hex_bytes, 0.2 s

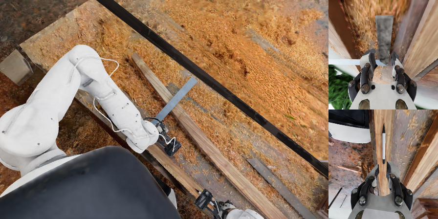R 209 983 -143, -18 98 12, 64 2 77, 20. L -24 1045 172, 22 95 22, -67 31 -68, 41. Camera 1071, 0 97 26, 100 0 0

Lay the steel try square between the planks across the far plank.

800800800800800800D448007EF79C800800800A8C
